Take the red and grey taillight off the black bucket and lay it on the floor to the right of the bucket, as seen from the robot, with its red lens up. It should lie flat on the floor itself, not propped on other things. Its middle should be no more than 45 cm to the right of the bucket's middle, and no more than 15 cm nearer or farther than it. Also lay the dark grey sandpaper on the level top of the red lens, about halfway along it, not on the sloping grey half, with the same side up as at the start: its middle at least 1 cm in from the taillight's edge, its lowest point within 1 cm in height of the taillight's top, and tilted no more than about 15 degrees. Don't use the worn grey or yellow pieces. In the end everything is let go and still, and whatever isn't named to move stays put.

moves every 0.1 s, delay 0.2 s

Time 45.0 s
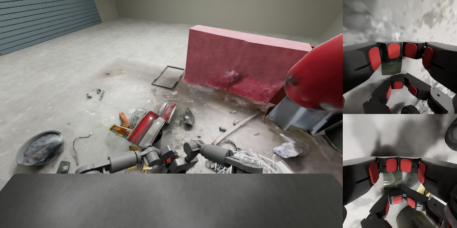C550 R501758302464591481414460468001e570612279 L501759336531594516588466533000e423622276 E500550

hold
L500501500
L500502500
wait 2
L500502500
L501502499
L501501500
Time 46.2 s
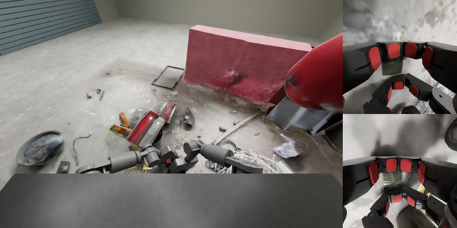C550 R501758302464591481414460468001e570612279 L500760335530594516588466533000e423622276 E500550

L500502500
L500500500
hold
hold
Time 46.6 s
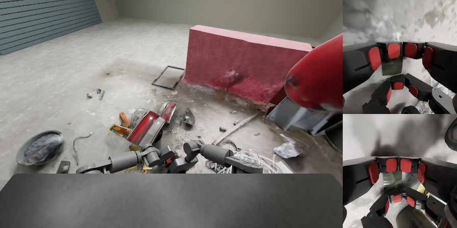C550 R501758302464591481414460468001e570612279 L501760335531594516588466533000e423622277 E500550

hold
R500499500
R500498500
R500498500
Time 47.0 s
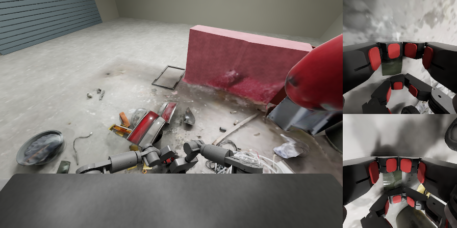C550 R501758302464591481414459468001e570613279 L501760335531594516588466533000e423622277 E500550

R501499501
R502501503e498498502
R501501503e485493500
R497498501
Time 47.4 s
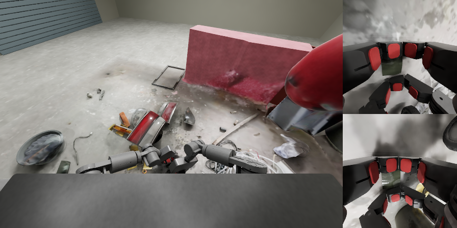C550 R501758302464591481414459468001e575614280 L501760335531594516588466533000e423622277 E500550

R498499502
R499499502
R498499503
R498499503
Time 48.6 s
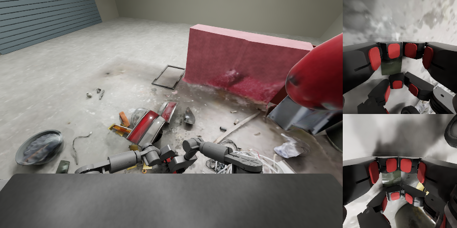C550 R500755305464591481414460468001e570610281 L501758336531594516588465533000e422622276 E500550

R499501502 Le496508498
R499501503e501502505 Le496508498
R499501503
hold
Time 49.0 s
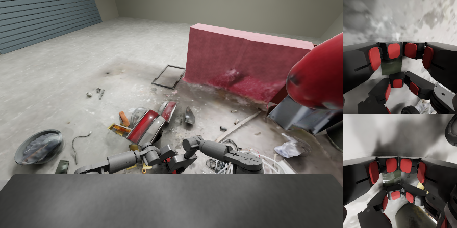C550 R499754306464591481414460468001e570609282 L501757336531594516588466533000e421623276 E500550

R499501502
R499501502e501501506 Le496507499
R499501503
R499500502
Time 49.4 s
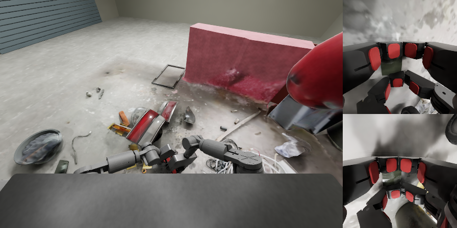C550 R499753306464591481414460468001e570608283 L501755336531594516588466533000e421623275 E500550

R499500502
R499501503
R499501503e500501507 Le495509498
hold
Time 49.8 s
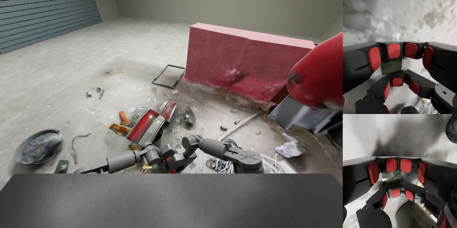C550 R499752308464591482414459468001e569607284 L501755336531594516588466534000e420623275 E500550

R499501502
R499501503
R499501503
R499501502e501502507 Le495510498
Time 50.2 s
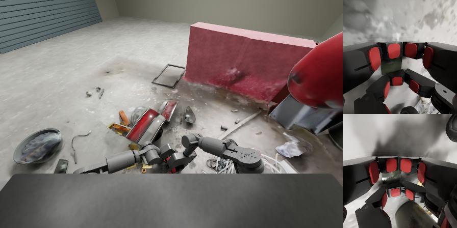C550 R498751308464591481414459468001e569606286 L501754336531594516587466534000e420624275 E500550

hold
L500498499
L500498499
L500498499
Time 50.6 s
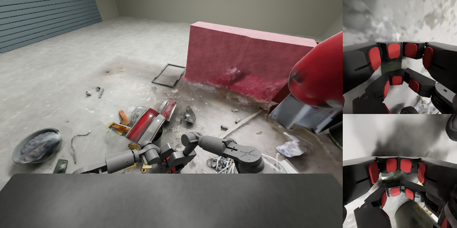C550 R498749309464591481414459468001e569605287 L501752336531594516587466534000e419624275 E500550

hold
hold
hold
hold
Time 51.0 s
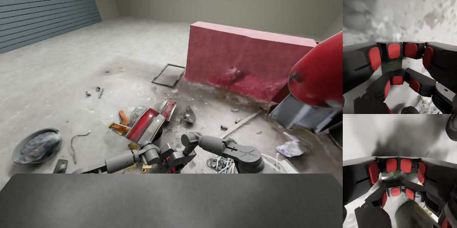C550 R498749309464591481414459468001e569605287 L501752336531594516588466534000e419624275 E500550

hold
R501500499
R501500498
R501500497501500498500
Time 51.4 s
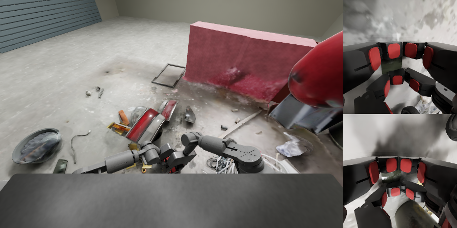C550 R498749309464591481414459468001e570605287 L501752336531594516588466533000e419624275 E500550

R502500497
R504501498e516495513
R504501498
R502501498500500499500
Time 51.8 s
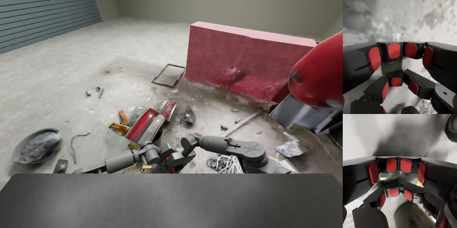C550 R497749308465592481414461468001e574604291 L501752336531594516588466533000e419624275 E500550

R502502497500500498500
R501502496
R501501496501500499500
R502501497
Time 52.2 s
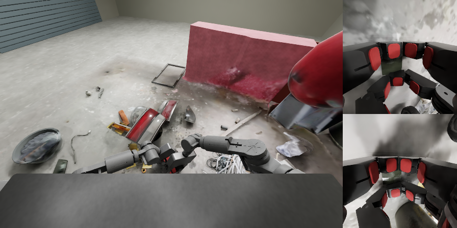C550 R499749307466592482413462468001e575602293 L501752336531594516588466533000e419624275 E500550

R502501500e502503499
Re500505496
hold
R502502499
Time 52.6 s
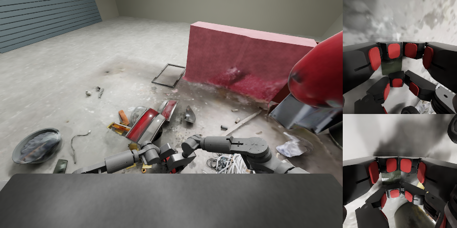C550 R498749307467593483413463467001e577602294 L501752336531594516588466533000e419624275 E500550

hold
hold
hold
hold
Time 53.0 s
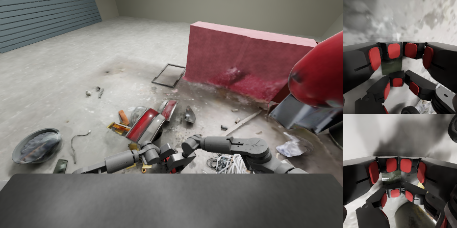C550 R499749307467593483413463467001e577602294 L501752336531594516588466533000e419624275 E500550

hold
R500501500
R500502499
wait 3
R500501501
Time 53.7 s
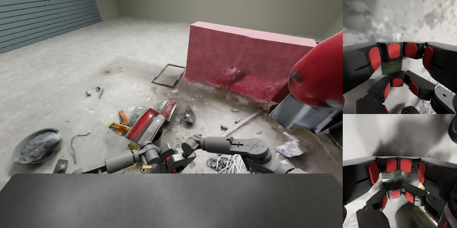C550 R499749307467593483413463467001e577603293 L501752336531594516588466533000e419624275 E500550

Re497504495
R500500500
hold
hold
R500499500
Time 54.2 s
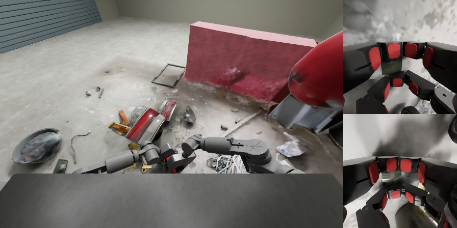C550 R499749307467593483413463467001e577603293 L501752336531594516588466533000e419624275 E500550

R500498500
hold
hold
hold
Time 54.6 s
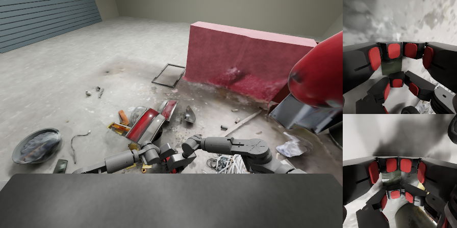C550 R499749306467593483413463467001e578603293 L501752336531594516588466533000e419624275 E500550

hold
hold
hold
R500501498
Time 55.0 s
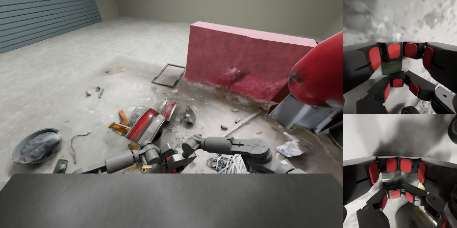C550 R499749306467593483413463467001e578603293 L501752336531594516588466533000e419624275 E500550

R501500497
R501500498
R501501499
R501501497
R501500497
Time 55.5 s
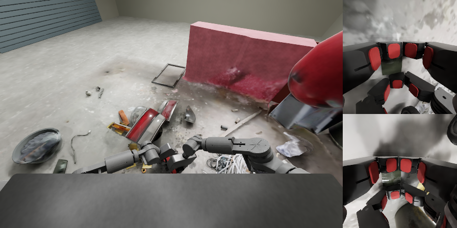C550 R499749305467593483413463467001e579603294 L501752336531594516588466533000e419624275 E500550

R501501498
hold
hold
hold
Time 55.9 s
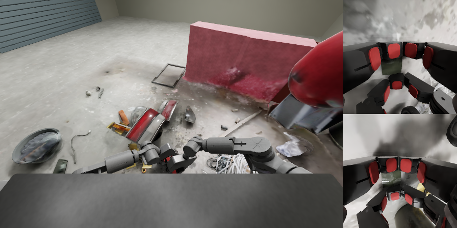C550 R500749304467593483413463467001e581603295 L501752336531594516588466533000e419624275 E500550

R500501500e503506497
Re503506496
R501502499
hold
hold
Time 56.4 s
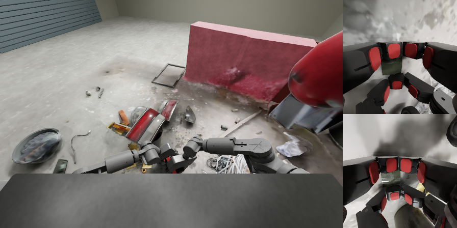C550 R499749304467593483413463467001e581603294 L501752336531594516588466533000e419624275 E500550

R500501500
R500502500
hold
hold
R500502500
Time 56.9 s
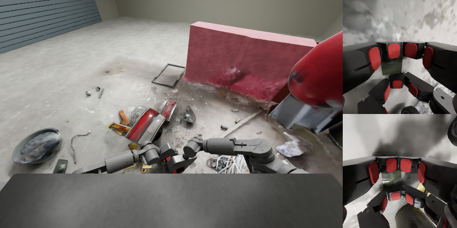C550 R500750305467593483413463467001e581604294 L501752336531594516588466533000e419624275 E500550

hold
hold
hold
hold
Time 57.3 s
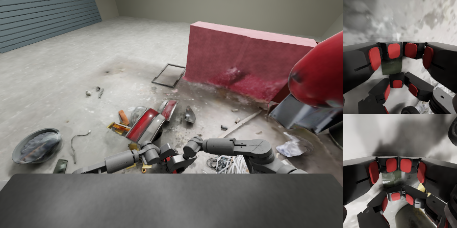C550 R500750305467593483413463467001e581604293 L501752336531594516588466533000e419624275 E500550

R500502500
R500500500
R500500500
hold
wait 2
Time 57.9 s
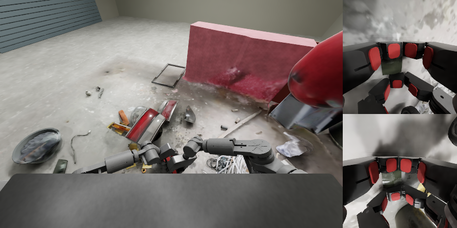C550 R500750305467593483413463467001e581604293 L501752336531594516588466533000e419624275 E500550

R501500499
R501500498501500498500
hold
R501501498
R500500498500500498500
R501501499
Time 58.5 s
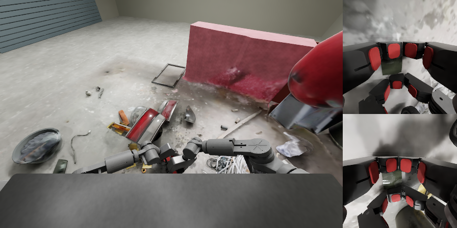C550 R500750303469594484412465467001e580604294 L501752336531594516588466533000e419624275 E500550

hold
hold
hold
R500501500e504504498
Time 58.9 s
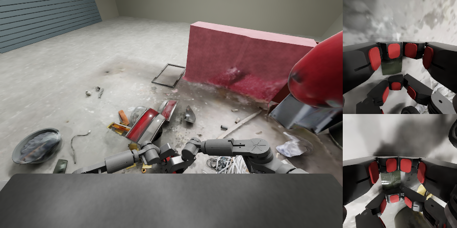C550 R500750303470594483412466467001e579603294 L501752336531594516588466533000e419624275 E500550

Re504505498
R500502499
R500502499
hold
R500501500
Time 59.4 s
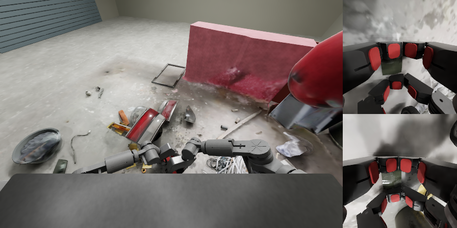C550 R500750303471594484412467467001e579604293 L501752336531594516588466533000e419624275 E500550

hold
hold
R500502500
hold
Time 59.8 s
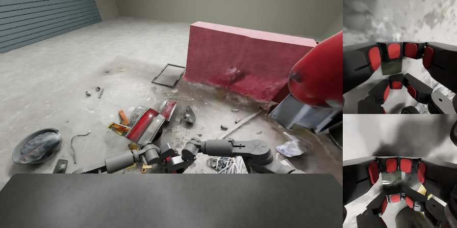C550 R500750303470594484412467467001e579604293 L501752336531594516588466533000e419624275 E500550

hold
R500500500
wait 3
L500500499
L500500497
L501500497
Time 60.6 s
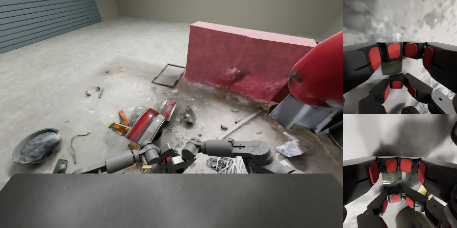C550 R500751303471594484412467467001e579605293 L501752336531594516588466533000e419624275 E500550

L501501497
L501501498
L501500498
L500500498
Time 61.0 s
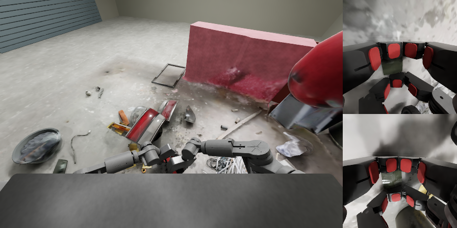C550 R501751303471594484412467467001e579605293 L501752334531594516588466533000e418625274 E500550

L501501497
L501501497
L501500497
L501500497
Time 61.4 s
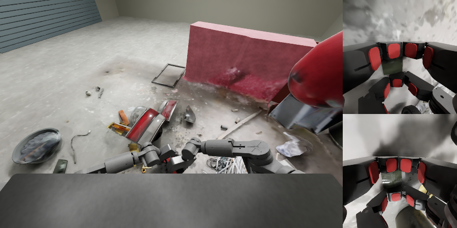C550 R501751303471594484412467467001e579605293 L501752334530594516588466533000e418625273 E500550

L501501496
L501501497
L501501497
L501501496
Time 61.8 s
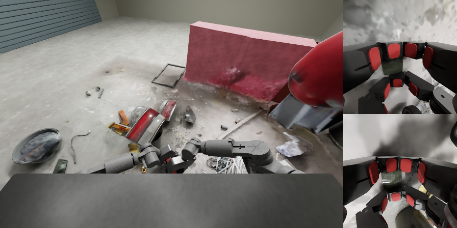C550 R500751303471594484412467467001e579605293 L501752333530594517588466532000e418626272 E500550

L501500496
L501501496
L500500500500500500500
L500500500
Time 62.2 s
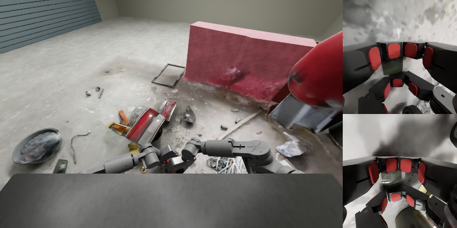C550 R500751302471594483412467467001e579605293 L501751333530594517588466532000e418626272 E500550

L501501498
hold
L501500498
L501500497
R499500501 L501500496
R500499501 L501500496
R500499501 L501500497
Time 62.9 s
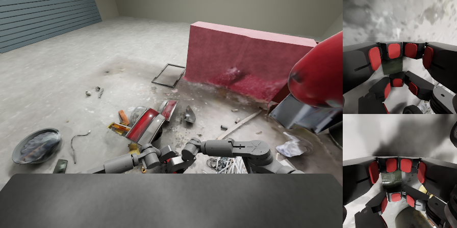C550 R500751302471594483412467467001e579605293 L501751333530594517589466531000e418626272 E500550

R499499500 L500499498
R500497501 L501497498
R501496501 L502497498e503502494
R502494501 L503494498e504502494
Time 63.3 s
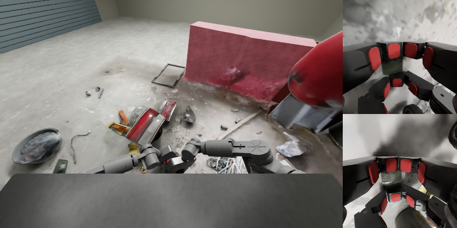C550 R500750301471594483412467467001e580604293 L502750332530594517589466531000e418627271 E500550

R503491501 L503492497
R502495501 L502495498
R501499502e503503499
hold
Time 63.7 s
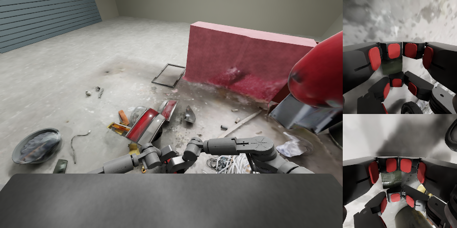C550 R501747301471594483412467467001e583602296 L503748332530594517589466531000e418627270 E500550

hold
hold
hold
hold
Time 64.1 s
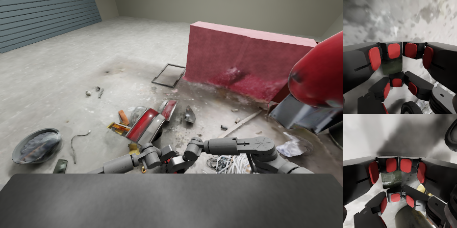C550 R501747301471594483412467467001e585602296 L503748332530594517589466531000e418627270 E500550

hold
R502493501 L503493498
R505486501 L507486498
R510468504500501500500 L512469499500501500500
R513453506500503501500 L516454501499502501500
R509448513501505501500e541488511 L513449506499505501500
R504449517501507501500e534497502 L510448511499507501500
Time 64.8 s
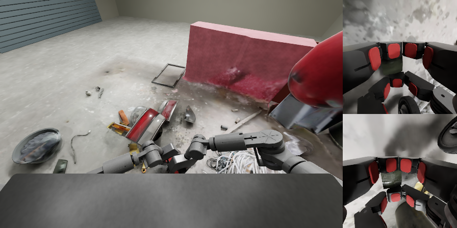C550 R504737301470594482411466469001e592598301 L506738331530594516589467530000e420626271 E500550

R501449520500508502500 L507449513499507501500
R500449519500507502500 L507449513499507501500
R500449519500507501500e516497500 L506449513499507502500
R499449519500507501500e513504497 L506448513500507501500
